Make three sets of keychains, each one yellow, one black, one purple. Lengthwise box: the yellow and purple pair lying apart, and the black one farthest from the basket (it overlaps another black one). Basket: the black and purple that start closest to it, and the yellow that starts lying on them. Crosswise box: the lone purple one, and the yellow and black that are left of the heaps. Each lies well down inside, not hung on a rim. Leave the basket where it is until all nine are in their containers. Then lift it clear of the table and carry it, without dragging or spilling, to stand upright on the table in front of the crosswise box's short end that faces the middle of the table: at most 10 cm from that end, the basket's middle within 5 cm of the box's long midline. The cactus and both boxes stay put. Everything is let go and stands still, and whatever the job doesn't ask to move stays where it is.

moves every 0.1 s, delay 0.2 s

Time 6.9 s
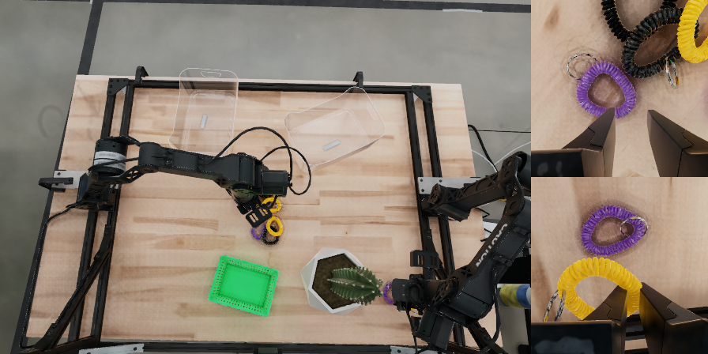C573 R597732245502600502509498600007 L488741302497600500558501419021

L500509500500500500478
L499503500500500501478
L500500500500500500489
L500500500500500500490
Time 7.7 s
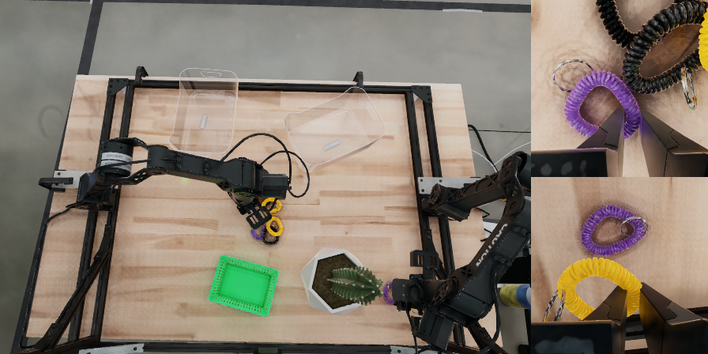C573 R597732245502600502509498600007 L488745302497600500558502419010

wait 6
L500489500
L500478500
L500467500
L500462500
L500476500
L500492500
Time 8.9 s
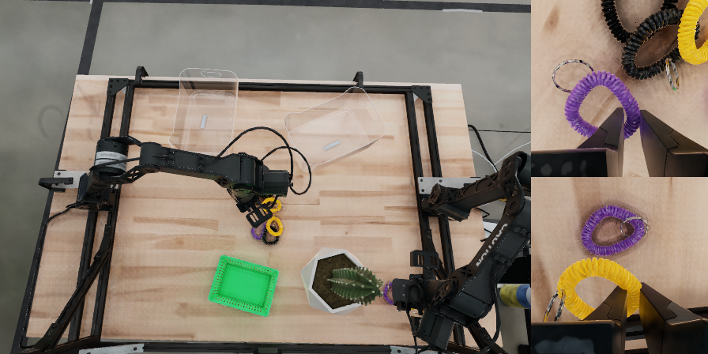C573 R597732245502600502509498600007 L488734302497600500558502419010

hold
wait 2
R498497512500502500494 L495492508500502500490
R495494523500503500494 L490484516500503500490
R490490541501507500494 L483471528500508500490
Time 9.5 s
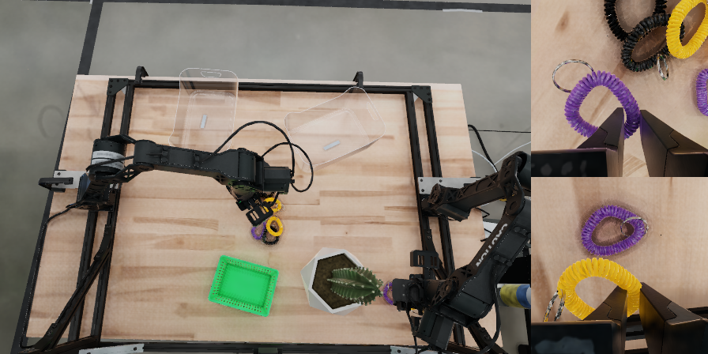C573 R596731246501600501510499600007 L488731303497600500557501418010

R487488553501510499494 L479463536500513500490
R483486560500515500494 L474465545500519500490
R481486561500517500494 L470470550500521500490
R478486560500519500494 L468484554500523500490
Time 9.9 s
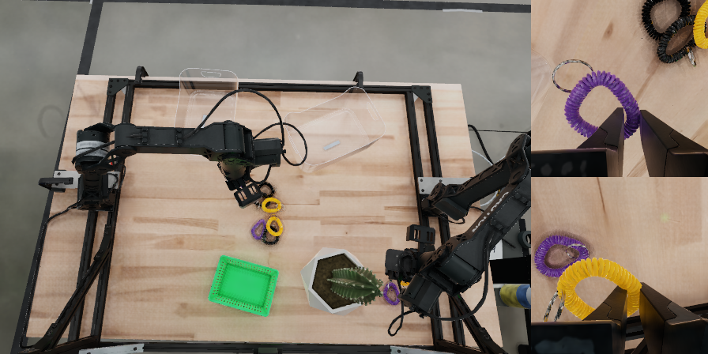C573 R591726265502600501523498597007 L480717317497600499543500410010

R476486560500520500494 L466494557500523500490
R474487559500521500494 L466500558500522500490
R472487558500522500494 L466500557500521500490
R471487558500522500494 L467509555500517500490
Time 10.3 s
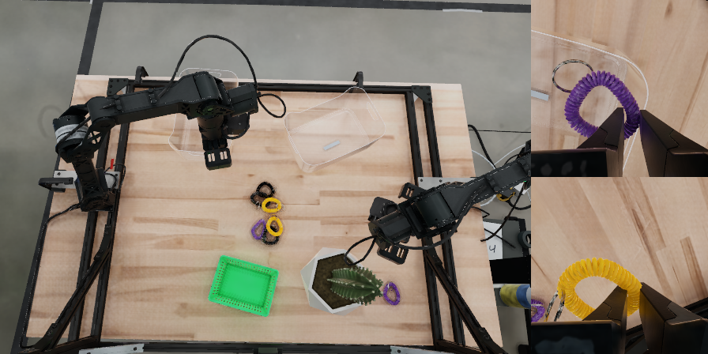C573 R581721289502600499550499587007 L467713340498600498513499401010

R471487559500522500494 L468518553500515500490
R471488559500521499494 L477537539500508500490
R471488559500520499494 L485550526
R471491558500518500494 L494553510
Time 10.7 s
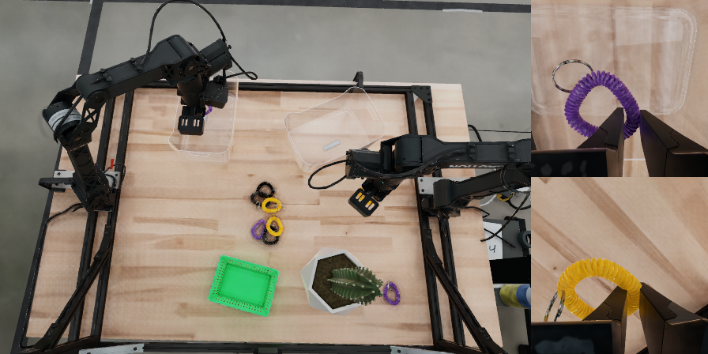C573 R569716312502600498574499567007 L455720360498600498492498400010

R471493559500517500494 L498548504
R473505555500513500494 L500536500
R475515552500511500494 L499526500
R482536536500506500494 L500512500500500500514
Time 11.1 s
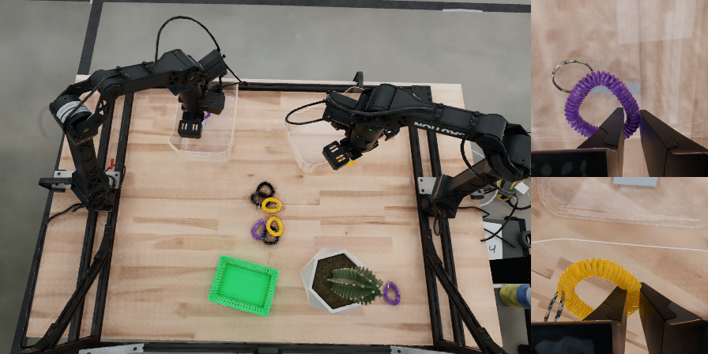C573 R558714335502600498588499548007 L453739363498600499493498400010

R488550523 L500505500500500500510
R495554509 L500487501500500500506
R498548503 L499475500
R500536500 L501455500
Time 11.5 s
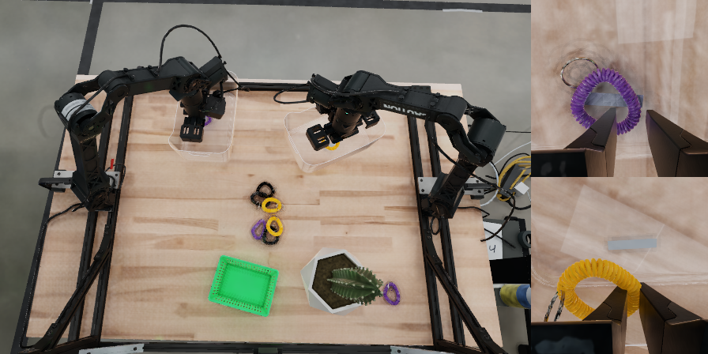C573 R552732345502600498590499544007 L453741363498600499493499400019

R500526499 L500444499
R500513499500500500514 L500444499
R499504500500500500514 L500453498
R500487500500500500513 L506472492500499500500
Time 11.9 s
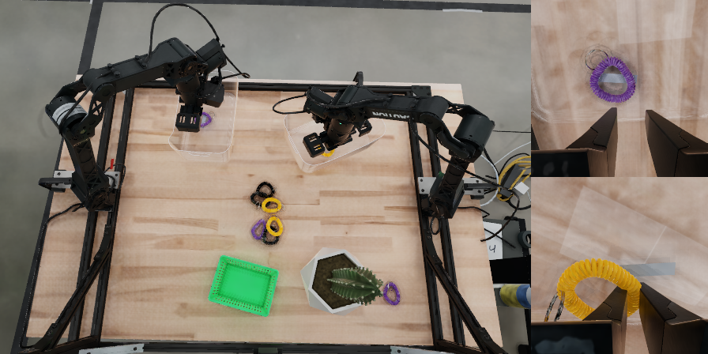C573 R553743345502600497590499543009 L453721363497600498493497400018

R500475500 L512485485
R500456500 L524496471500498500500
R500443500 L533498459500497500500
R499443500501496500500 L539499450500496500500
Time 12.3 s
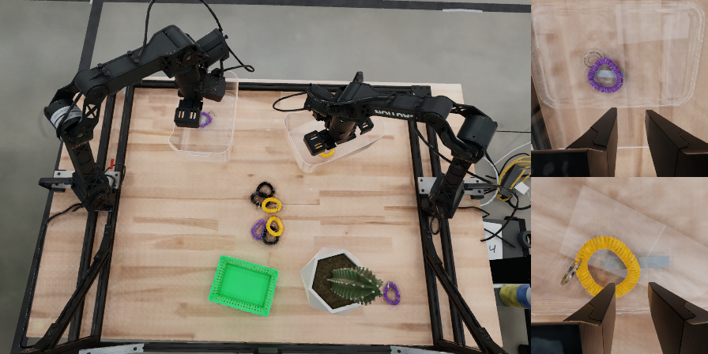C573 R552734345502600497590499543021 L458713357498600498494498400018

R501453498500493499500 L541499449500496499500
R504473490500489500500 L541500448500496500500
R509487483500487500500 L542500447500496500500
R516497468500477500500 L541507448500496500500
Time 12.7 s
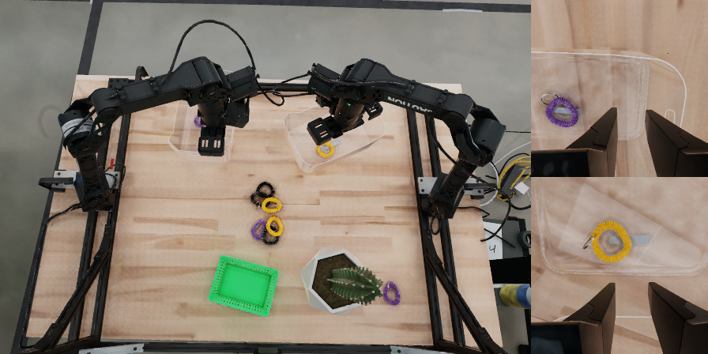C573 R553714344502600498586499551021 L475713337498600499499499400018

R521499457500468500500 L541513449500495500500
R524502451499460500500 L539523452500495500500
R524503452500456500500 L538528453500496500500
R523505454500454500500 L535530455500497500500
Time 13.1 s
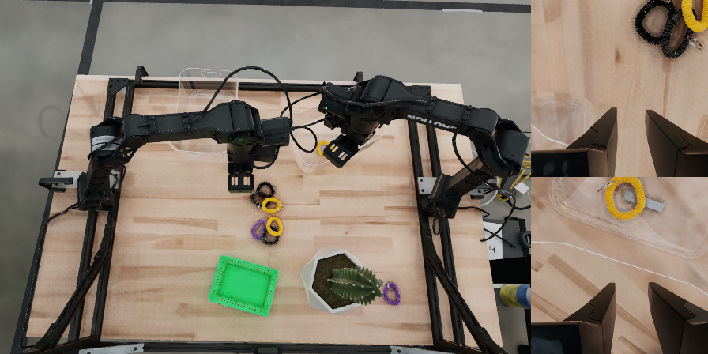C573 R561713329503600498559500581021 L491718316498600500506500400018

R522506456500453500500 L534529458
R520506459500454500500 L526521469500498499500
R519506460500454500500 L518514479
R519507461500454500500 L508506490
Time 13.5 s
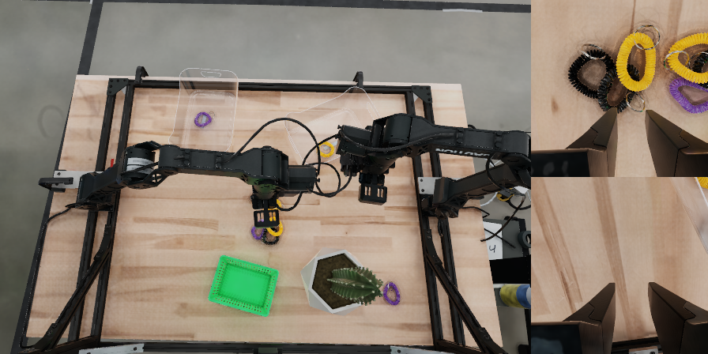C573 R570715312503600499498501600021 L504730299498600500508500400018

R519507462500454500500 L502503497
R519507462500453499500
R519506462500454500500
R519507462500454500500
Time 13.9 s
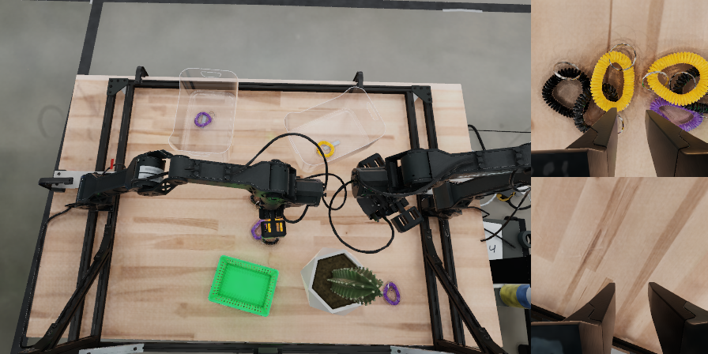C573 R577718296503600500438502578021 L506732297498600500509500400018

R519507462500454500500
R518507459500453499500
R516506457500453499500
R511506453500454500500
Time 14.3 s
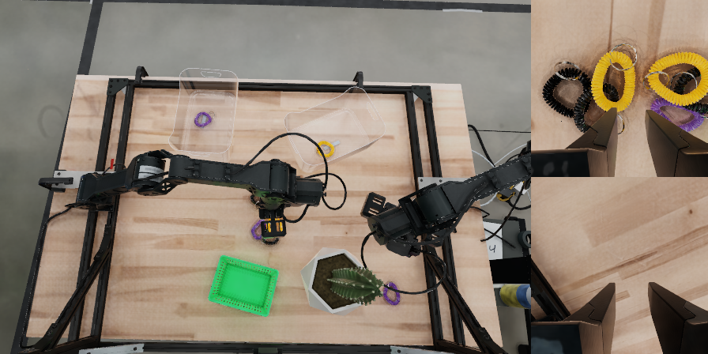C573 R584720281503600501403502525021 L505732297498600500509500400018

R508505449500454500500
R502505443500455500500
R497505438500456500500
R494510439499466500500
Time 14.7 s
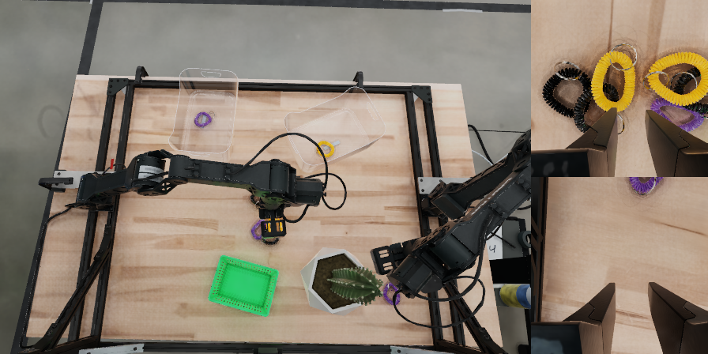C573 R588723261502600502408503461021 L505732297498600500509500400018

R493515443499475500500
R494520463500488500500
R497522481500496500500
R500514494
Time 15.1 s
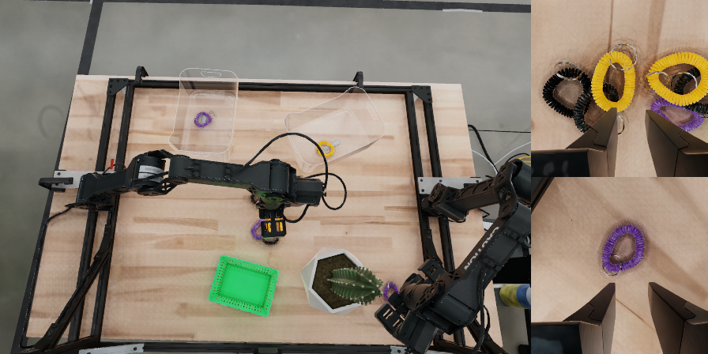C573 R585728240502600502429503430021 L506732297498600500509500400018

R501505498
hold
hold
hold
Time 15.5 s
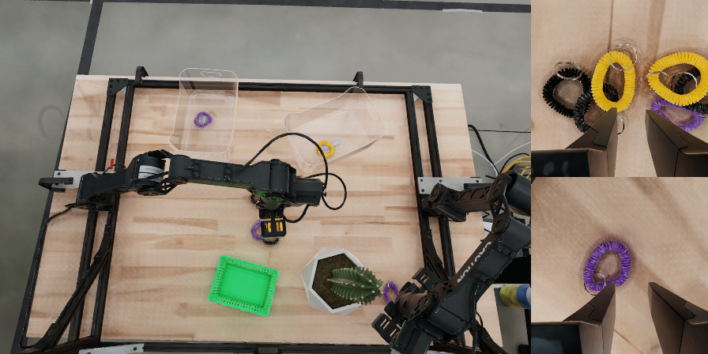C573 R585732238502600502429503430021 L506732297498600500509500400018

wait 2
R500511500 L504504505500510499500
R500521500500498500500 L508507510500519498500
R500528500 L511511514501531498500
R500529500 L512513516502538498500
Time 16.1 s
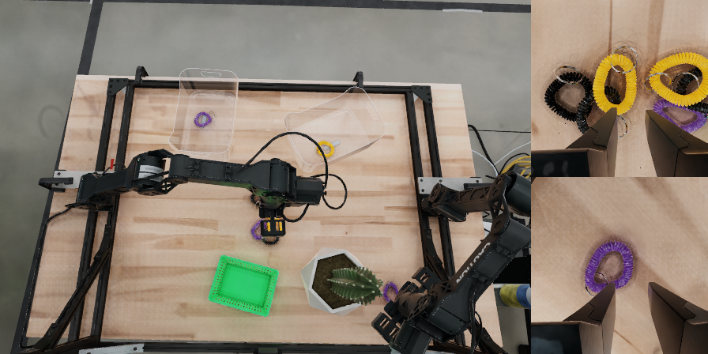C573 R585736239502600502429503430021 L507733299499600500496500400018

R501524500 L509520512501527499500
R500518500 L506525507500512501500
R500509500500499500478 L502524502
R500504500500500500478 L501519500
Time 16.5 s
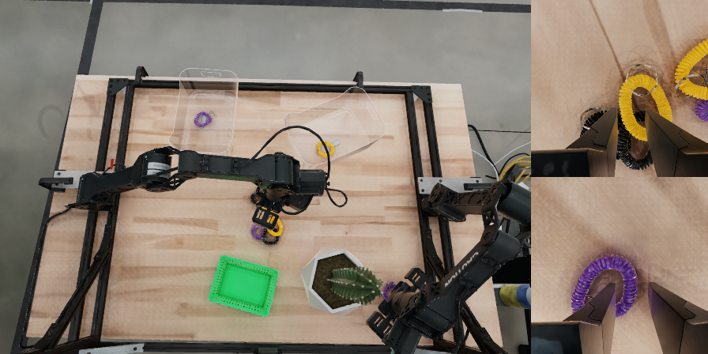C573 R585745238502600502430503429021 L510741304500600500462500407018

R501501501501500500489 L501509500500500500482
R500501501501500500492 L500504500500500500482
R500501501500500500492 L501500499500500500492
R500501500500500500492
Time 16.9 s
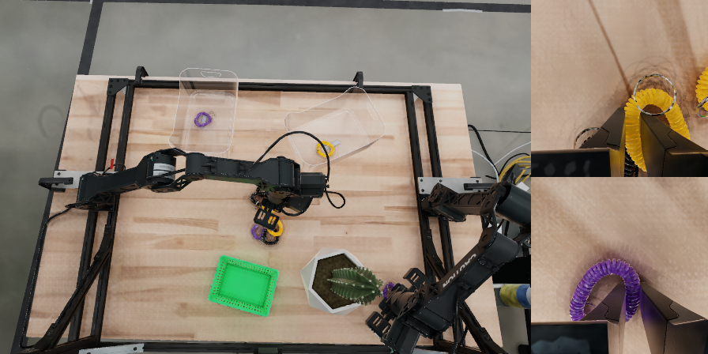C573 R585746238502600502430503429009 L510745304499600500461499408004

hold
hold
R500489500
R500477500
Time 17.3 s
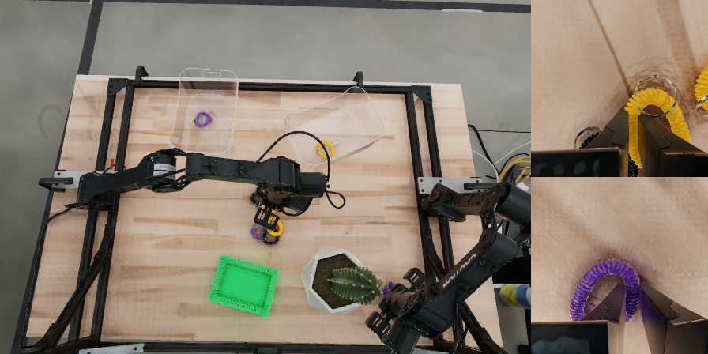C573 R585746238502600502430503429009 L510745304499600500461500408004

R500465499 L500489501
R499460499 L499477500500500498496
R500474499 L500465500500500496496
R500491500 L499461500500500495496
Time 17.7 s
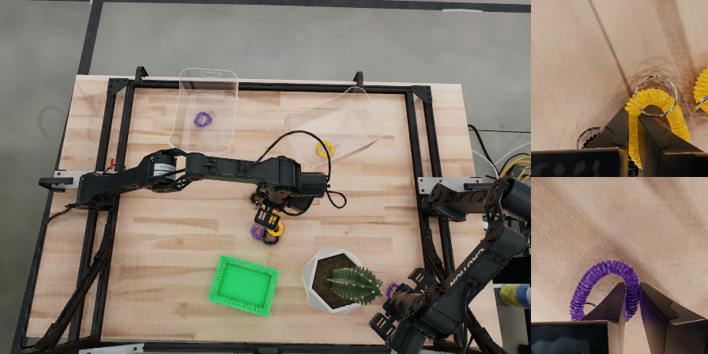C573 R585735238502600503430503429009 L510741304499600500461500408004

L500475500500500497496
L500491501
hold
hold
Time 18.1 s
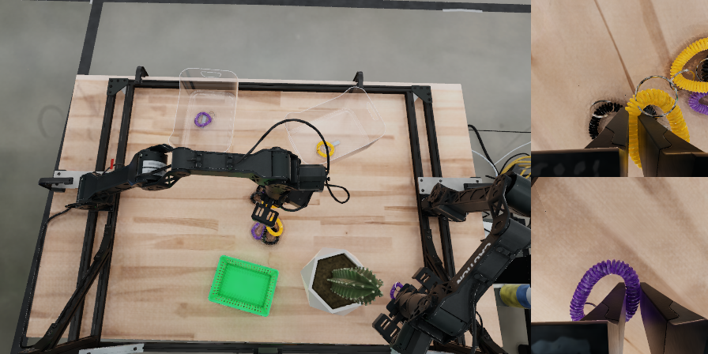C573 R585732238502600503430504429009 L510731304504600500461502408004

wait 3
R500489504 L491494508500499501496
R501478507 L483487517500499503496
R503478524500509500492 L470478531500496505496
R505483539500518500492 L462471540500494504496
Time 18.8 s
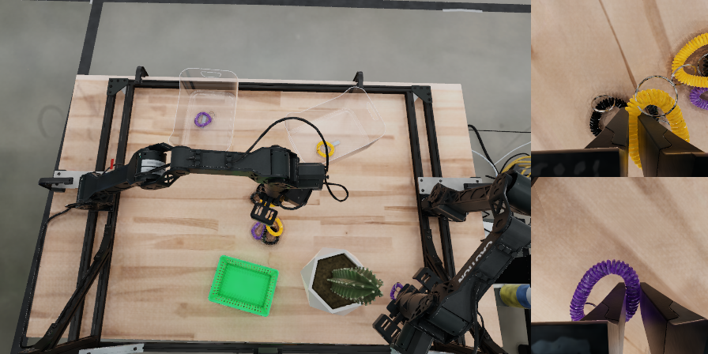C573 R585728239502600502430503429009 L508729307503600500462501407004

R506491552500531500492 L456468544500492502496
R507494558500540500492 L456469545500491500496
R503496557500545499492 L453478547500490501496
R499496552500545499492 L451487550500490501496
